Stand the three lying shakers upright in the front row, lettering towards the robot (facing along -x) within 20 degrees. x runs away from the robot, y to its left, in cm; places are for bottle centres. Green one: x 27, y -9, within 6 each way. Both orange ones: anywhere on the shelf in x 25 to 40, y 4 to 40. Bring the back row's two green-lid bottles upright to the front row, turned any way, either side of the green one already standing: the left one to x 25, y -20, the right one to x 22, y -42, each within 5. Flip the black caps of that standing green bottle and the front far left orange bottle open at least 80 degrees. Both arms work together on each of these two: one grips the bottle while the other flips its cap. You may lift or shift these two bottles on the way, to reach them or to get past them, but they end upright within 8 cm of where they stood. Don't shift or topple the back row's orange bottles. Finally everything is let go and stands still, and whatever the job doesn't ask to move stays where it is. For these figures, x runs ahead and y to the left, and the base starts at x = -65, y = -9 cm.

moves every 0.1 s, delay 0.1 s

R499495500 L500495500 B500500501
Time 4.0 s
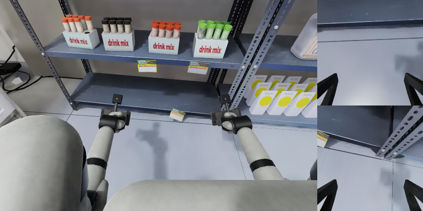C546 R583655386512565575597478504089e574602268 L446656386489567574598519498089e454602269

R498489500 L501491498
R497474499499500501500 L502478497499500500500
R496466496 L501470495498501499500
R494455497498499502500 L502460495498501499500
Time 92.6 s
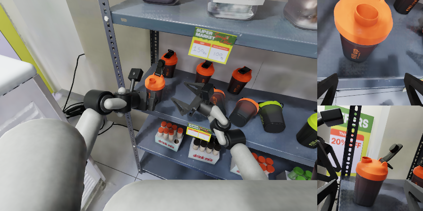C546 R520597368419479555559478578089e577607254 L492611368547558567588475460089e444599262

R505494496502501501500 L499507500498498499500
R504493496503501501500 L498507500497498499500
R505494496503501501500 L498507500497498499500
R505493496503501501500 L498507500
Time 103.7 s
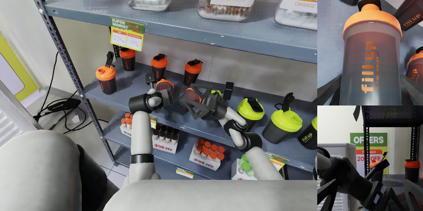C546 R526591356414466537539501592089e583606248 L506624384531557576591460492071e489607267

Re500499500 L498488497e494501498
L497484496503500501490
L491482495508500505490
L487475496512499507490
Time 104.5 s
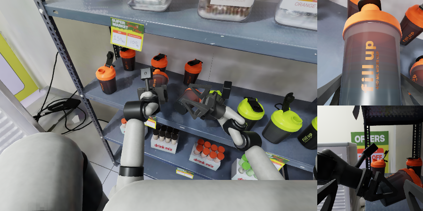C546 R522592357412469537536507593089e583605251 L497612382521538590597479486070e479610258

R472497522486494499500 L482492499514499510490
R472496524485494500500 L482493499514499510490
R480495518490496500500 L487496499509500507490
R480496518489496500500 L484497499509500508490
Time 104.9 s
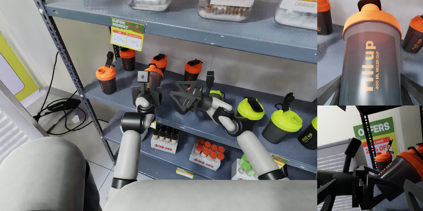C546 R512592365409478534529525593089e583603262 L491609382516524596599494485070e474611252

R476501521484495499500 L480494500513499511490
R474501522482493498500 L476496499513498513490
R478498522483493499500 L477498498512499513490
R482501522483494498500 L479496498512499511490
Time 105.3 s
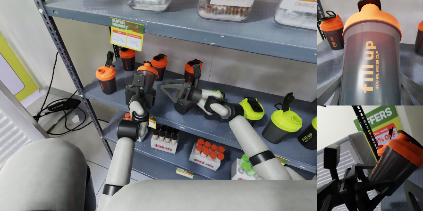C546 R503595373406488530521548585089e580599273 L482607382512508599598513487070e469611249

R483503519484494498500 L483496499511500509490
R489500512490496499500 L490498499506500506490
R492500510491496499500 L493499499503499504490
R492504509489496499500 L496497499503500502490
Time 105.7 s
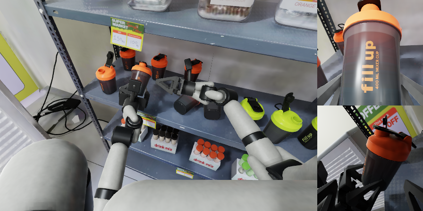C546 R499597378403495525517563576089e577594284 L478606382511499599597522489070e465611248

R492503510490496499500 L495497500503500502490
R493497506494497500500 L495499500
R494497504495497500500 L498498499
R495500504494497500500 L499497499
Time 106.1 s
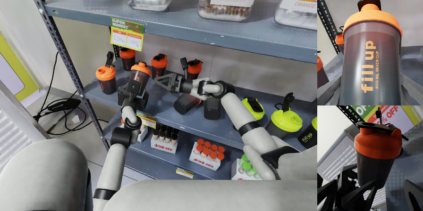C546 R497599381402500522515571569089e574590289 L477606382511498599597524490070e465611248

R495501505493497500500 L499497500
R494499505494497500500 L499498500
R494497504495498500500 L499498500
R495497504496498500500 L499498500
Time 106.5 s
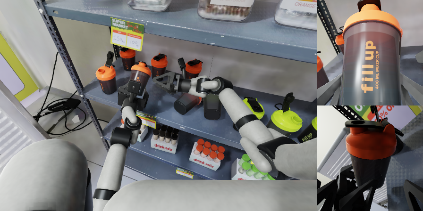C546 R496601383402503519514577562089e572587293 L477606382512497599596524489070e465611248

R497497502
R498497501
R498497500
R498496500
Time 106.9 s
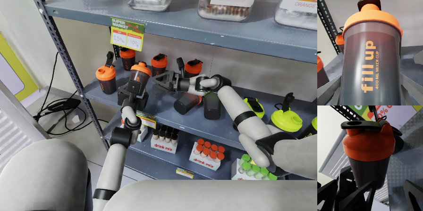C546 R495602383402503518513578561089e572585295 L477606382511497599596524490070e465611248

R498497500
R498497500
R499497500
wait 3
R496499501
R493499501
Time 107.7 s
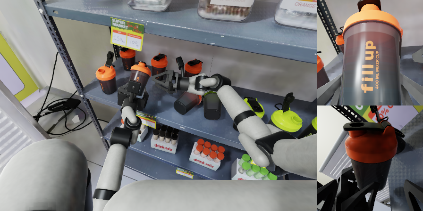C546 R494601383402503517513579561089e571585295 L477606382511497599596524490070e465611248

R484499503500501499500
R478500506500502498500
R470501506
R469500507500502499500
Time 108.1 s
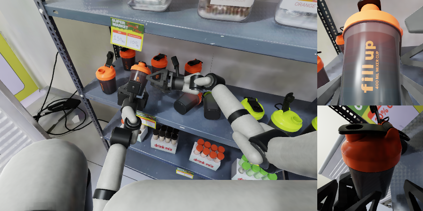C546 R487601385402503518514579560089e566584297 L477606382511497599596524490070e465611248

R474500506
R479500505
R487501504
R493500503
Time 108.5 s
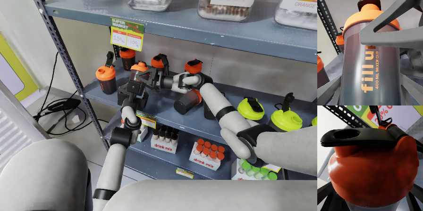C546 R478601386402503519514579559089e560583299 L477606382511497599596524490070e465611248

R497501502501501499474
R500502502501501499474
R500501500500500499484
R500501500500500499485
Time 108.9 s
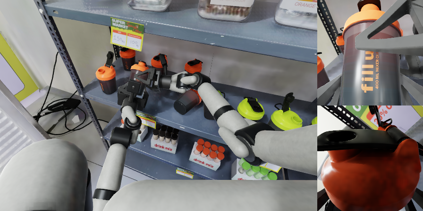C546 R477601387402503520515579560078e559582300 L477606382511497599596524490070e465611248

R500501501500500499485
L500500500499500500521
L500500500500500500521
L500500500500500500514
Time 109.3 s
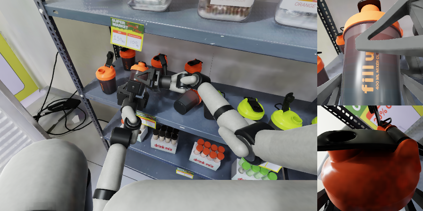C546 R477602387402504519515579560078e559582300 L477606382511497599596524490088e465611248

R500498500
R500498500
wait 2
L500499497
L499499494
L499500487
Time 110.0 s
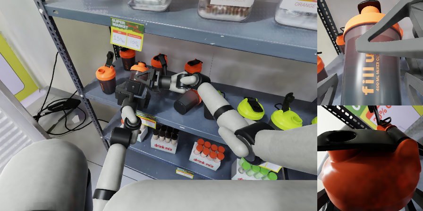C546 R477602387402504519515579560078e559582300 L477605381511497599596525490089e464611246

L498501481
L498502478
L498503477
L499503483
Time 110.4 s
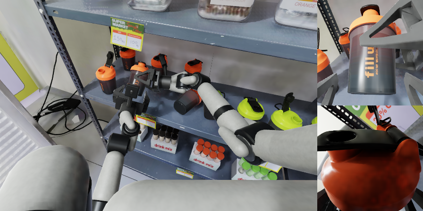C546 R477602387402504519515579560078e559582300 L476605373511496599596525490089e464611240

L499502489
R498499501502501500490 L499500492
R496499501504501499490 L499499491
R492501501507502496490 L499502482
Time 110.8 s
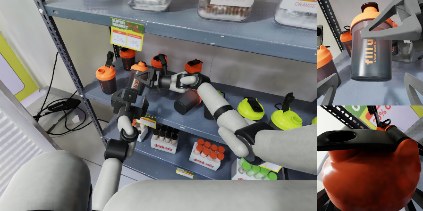C546 R477602388402504521516577562078e559583299 L475606370511497599596526490089e463611234

R490502502511503495490 L498502475
R490502502514504494490 L498504471501500499500
R491502502515504493490 L498504471
R493503501516504492490 L499503479
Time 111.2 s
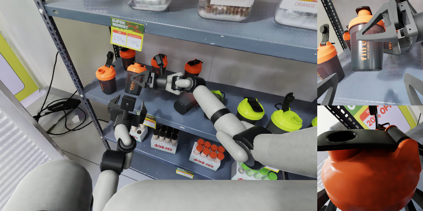C546 R472603389404509527526562574078e559585297 L474607359510496599596526491089e463610227

R496504502516504492490 L500501486
R498506502516505492490 L501500493
R499506501515505492490 L501498497
R499505500515505492490
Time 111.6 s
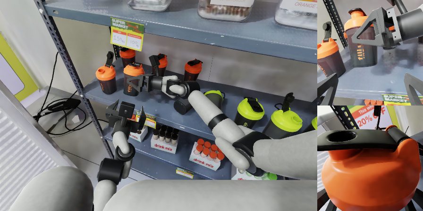C546 R471605389407512536538539584078e559587295 L474607356510496599596526491089e463609222

R500506501516505492490
R500508500516504492490
R501510499515504492490
R501514499512504494490
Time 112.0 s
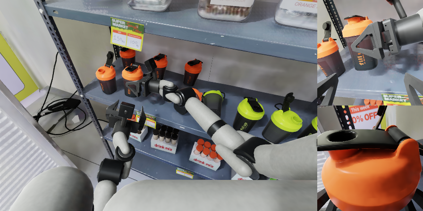C546 R470607390411512545546514588078e559589293 L474608356510496599596526491089e463609222

R501515499508503496490
R501516499505503497490 Le494498501
R499510499503501498490 Le494498501
R498506499 L501498501
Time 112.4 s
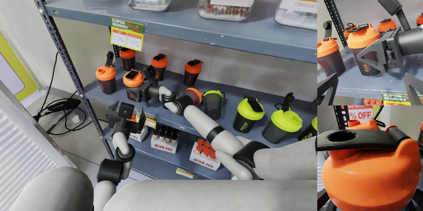C546 R471614390414513549550504586078e559591291 L474608356510496599596525491089e462608222

R498504499501500500490 L500498501
R498504499 L500498501
R498504499501500500490 L500498501
R498503499 L500498501
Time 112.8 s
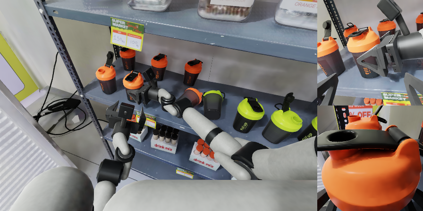C546 R471616389414512550550502586078e558591291 L474608356510496599596525491089e462608222

R498501500
hold
hold
hold
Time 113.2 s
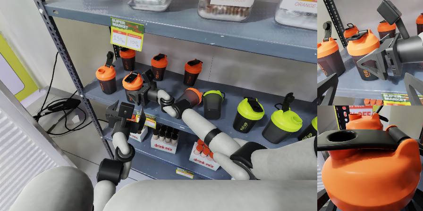C546 R470616389414512550550502587078e558591291 L474607356510496599596526491089e462608222

hold
R500501500499500500514
R500501499499500500512
R500500499500500500510
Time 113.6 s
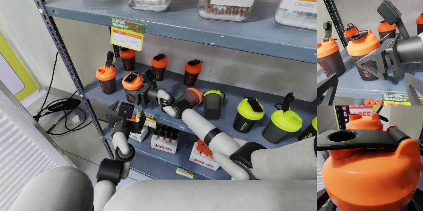C546 R470616389414512550550502587087e558591291 L474607356510496599596526491089e462608222

hold
hold
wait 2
L503502498499502499500
L506504496497503499500
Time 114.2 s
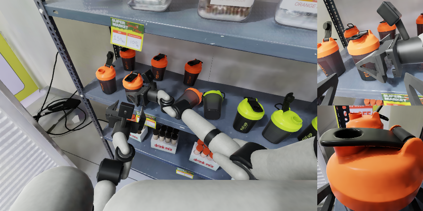C546 R470616389414512550550502587089e558591291 L474608356511496599596525491089e461608221

R504499498 L514511491493506498500
R507499497 L522516487490509497500
R517497491 L527520485487512496500
R525496485 L529519485485513495500e479491497
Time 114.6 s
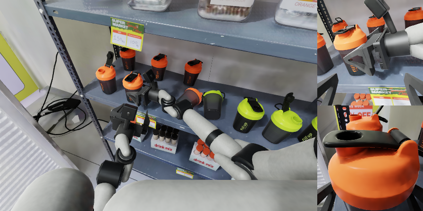C546 R473614388414511550550501586089e562593289 L481613352522507597595519477089e458607220

R531494482 L525512490488510496500e477492504
R532494483499500500500 L521509495491508498500
R529493485 L515503500493506499500
R528489486500500503500 L515501502494506498500
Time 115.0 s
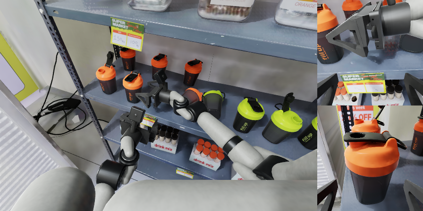C546 R484610381413510549549501587089e573595282 L490618350534521592593509464089e453605221

R529485486501499505500 L515500504495506498500e487497516
R531484487501499505500 L515501504495506498500e486497518
R529483485501499506500 L513502506494505500500
R527481484502499508500 L514503506493505499500
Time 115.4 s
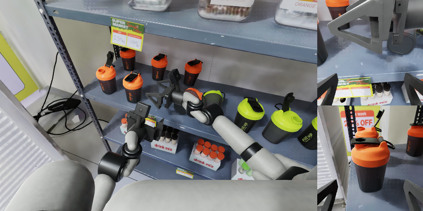C546 R496603376412503548548504588089e583595276 L497618351542527587590504456089e449605227

R527482484502499508500 L514500508494505498500
R528483484501499508500 L514499509495505498500
R527481484501499509500 L516498509495505497500e495498522
R527482484502499509500 L516497508494505497500e494497524
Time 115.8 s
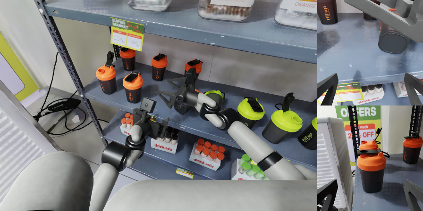C546 R507595370412491547547507588089e590596268 L503619354549532581586496449089e448605234

R526483483502499509500 L513496510495504499500
R526483482501499510500 L513497509494504500500
R526482482501499510500 L514497509494504499500
R526482482502499509500 L515493510495505498500
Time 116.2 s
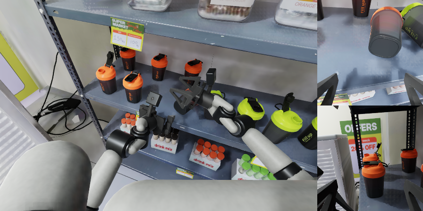C546 R518588364414477546545511589089e596595260 L508619357554539575583491445089e447605243

R526482482502500509500 L516494510494505497500e499496525
R523483484501500509500 L515493509495504497500e498495525
R514490489500499506500 L507494507498502500500
R511492491500499505500 L506496506498502500500
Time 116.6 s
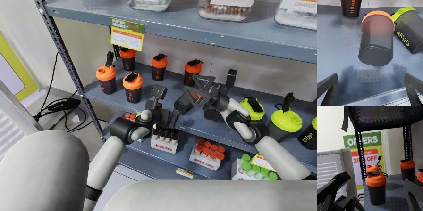C546 R527582358417467545543514589089e600595253 L514617360559542569579486441089e447604252

R512489491501500505500 L508498504496502499500
R512489491501500504500 L508496505497502498500
R509492492501499504500 L507495504498502498500
R508493494501499503500 L506498503498502499500
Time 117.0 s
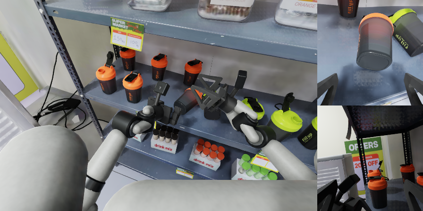C546 R531578355419462545542515589089e601594249 L516616362561544566578483440089e448603255

R507494495500500503500 L506498502e497495509
R504494497 L505498501e496495507
R503495497 L501498502499501500500
R505494497501500502500 L501500503
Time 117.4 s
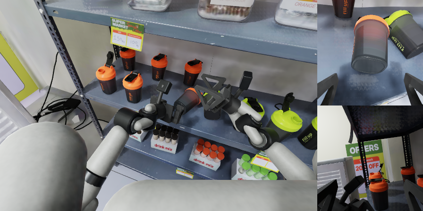C546 R533577354420460545542516589089e602594247 L518616362563544564576481438089e447602258

R506493496501500503500 L502499503498501500500
R504494496 L503499502
R502496497 L503497501
R501497499 L502498500
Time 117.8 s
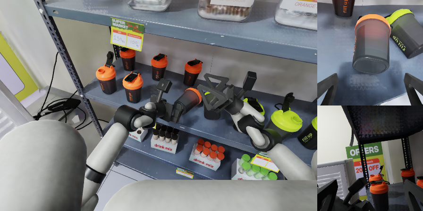C546 R535576353421458545542516589089e602594246 L518616363563546563576481438089e447602259

R501497499
R501497500
R501497500
R500497500
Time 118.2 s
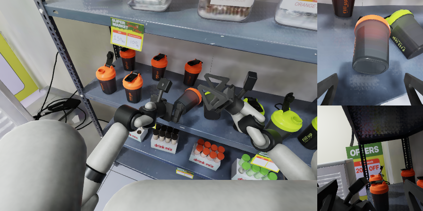C546 R535576353421458545542516589089e602594246 L518616363563546563576481438089e447602260

R500497500
R500498500
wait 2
L502500503
L504500505500501500500
L509500511500503500500
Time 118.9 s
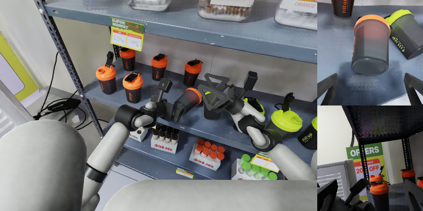C546 R535576353421458544542516589089e602594246 L519617363564546562576479438089e448602261

L513499518501504500500
L517501522501503500500
L519502523502502500500
L517506517
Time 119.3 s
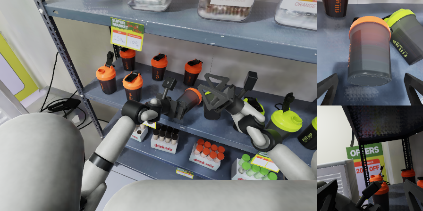C546 R535576353421458544542516589089e602594246 L526620370567547558572478435089e452601267

L513509513
L509511507
Re504495502 L506510503
Re505494502 L503505502
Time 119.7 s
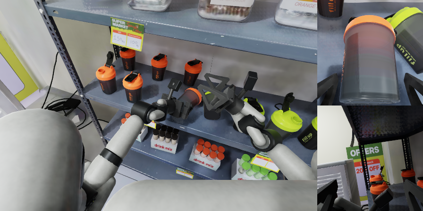C546 R535575353421457544542516589089e602594246 L530625373567546558572478434089e455601271

L501504501
L501501501501500500473
L501499501501500501473
L500498501501500501486
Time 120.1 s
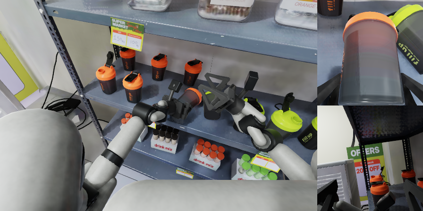C546 R535575352421457544541516590089e603593247 L530626373567546558572478434073e456601271

L500498500501500500490
L500498500501500500490
L500498501501500501490
L499495500
L498493498
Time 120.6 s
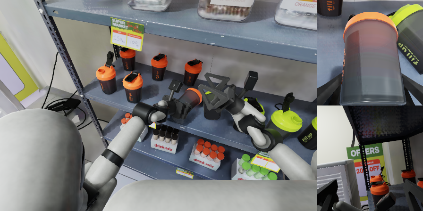C546 R535575353421457544541516590089e603593247 L530626373567546558572479434072e455601271

L494484498502499502490
L488476499504498503490
L483473502508496507490
L479473505510495510490
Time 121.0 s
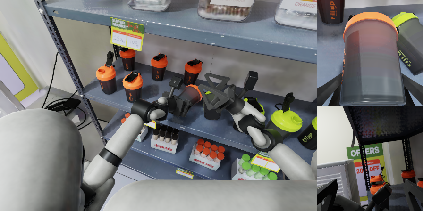C546 R535575353421457544541516590089e603593247 L528618373564545562574486434072e453600271

L479477509512495513490
L482479511513495514490
Re504495502 L485481511514495514490
Re505494502 L485482511514495515490
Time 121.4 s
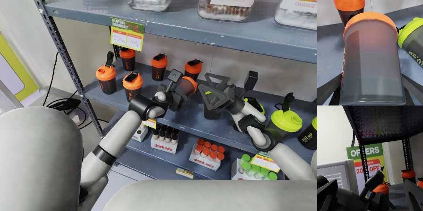C546 R535575352421457544541516590089e604592247 L521611376550545574579511440072e449597272

L485483512514495515490
L487482512514495514490
L487482512514495514490
L487484512514496514490e501498502
